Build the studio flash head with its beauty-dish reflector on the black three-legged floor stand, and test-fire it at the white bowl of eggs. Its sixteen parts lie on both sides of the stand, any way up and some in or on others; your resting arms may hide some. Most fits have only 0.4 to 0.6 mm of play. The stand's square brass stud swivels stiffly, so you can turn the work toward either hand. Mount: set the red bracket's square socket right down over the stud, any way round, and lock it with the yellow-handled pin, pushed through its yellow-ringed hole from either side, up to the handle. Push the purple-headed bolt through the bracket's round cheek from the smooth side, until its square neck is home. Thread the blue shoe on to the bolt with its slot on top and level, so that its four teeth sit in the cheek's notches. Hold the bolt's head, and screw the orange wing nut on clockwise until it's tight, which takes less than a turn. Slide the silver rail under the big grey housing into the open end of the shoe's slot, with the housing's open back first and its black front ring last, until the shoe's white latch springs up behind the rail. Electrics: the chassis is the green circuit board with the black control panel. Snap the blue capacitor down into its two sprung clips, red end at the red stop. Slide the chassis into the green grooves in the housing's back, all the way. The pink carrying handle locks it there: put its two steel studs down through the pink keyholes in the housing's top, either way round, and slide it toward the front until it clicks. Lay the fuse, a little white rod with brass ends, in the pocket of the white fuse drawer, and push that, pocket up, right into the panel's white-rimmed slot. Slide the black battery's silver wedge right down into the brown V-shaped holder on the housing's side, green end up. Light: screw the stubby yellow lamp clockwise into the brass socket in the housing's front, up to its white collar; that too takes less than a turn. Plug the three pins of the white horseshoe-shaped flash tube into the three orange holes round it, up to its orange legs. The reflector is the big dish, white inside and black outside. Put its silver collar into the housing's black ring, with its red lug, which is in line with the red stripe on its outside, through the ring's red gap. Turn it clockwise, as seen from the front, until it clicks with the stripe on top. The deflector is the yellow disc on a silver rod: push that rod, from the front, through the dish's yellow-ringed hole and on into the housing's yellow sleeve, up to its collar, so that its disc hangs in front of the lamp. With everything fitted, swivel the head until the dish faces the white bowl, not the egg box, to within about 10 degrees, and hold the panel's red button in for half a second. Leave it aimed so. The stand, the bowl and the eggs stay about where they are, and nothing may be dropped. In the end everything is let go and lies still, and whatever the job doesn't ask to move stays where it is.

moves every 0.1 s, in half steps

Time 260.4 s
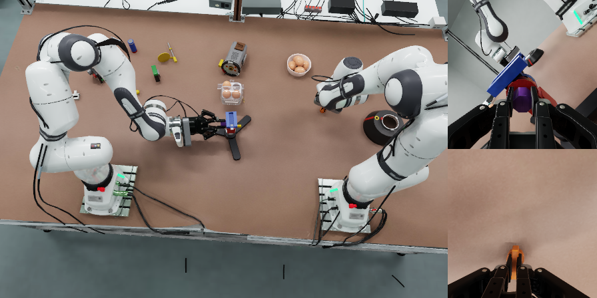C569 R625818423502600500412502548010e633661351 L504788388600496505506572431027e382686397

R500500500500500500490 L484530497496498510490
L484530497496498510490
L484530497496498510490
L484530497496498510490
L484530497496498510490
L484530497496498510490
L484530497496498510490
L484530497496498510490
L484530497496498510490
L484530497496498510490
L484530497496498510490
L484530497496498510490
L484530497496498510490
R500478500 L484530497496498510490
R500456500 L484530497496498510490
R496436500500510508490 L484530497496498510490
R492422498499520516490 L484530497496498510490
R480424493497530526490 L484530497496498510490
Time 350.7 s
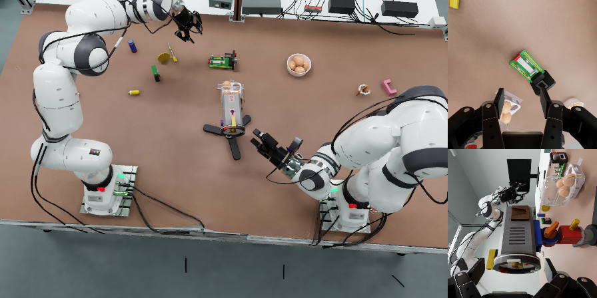C569 R528769368426499568499600500088e617656320 L469776493539592499569471567053e389681392

L381420481517554525500
L381420483515554523500
L381420485513554523500
L381420487513554523500
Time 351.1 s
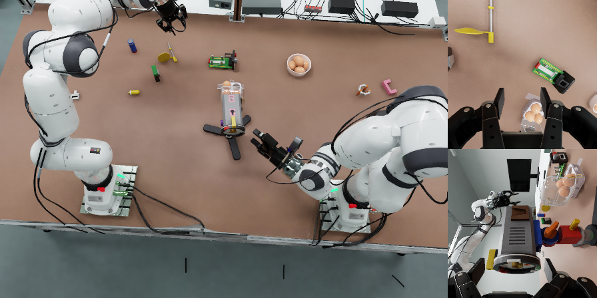C569 R528769368426499568499600500088e617656320 L450764493526597499586477546053e385673386

L383420487511556524500
L385420487509556524500
L387420487507556524500
L390420490505556524500
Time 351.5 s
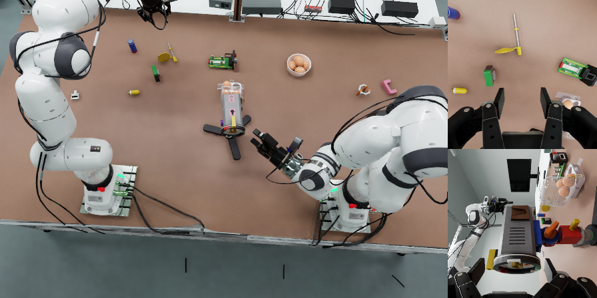C569 R528769368426499568499600500088e617656320 L431753492512599500597488522053e382668380

L394420494503558522500
L398420496503558522500
L410454502506554508500
L422490503510550492500
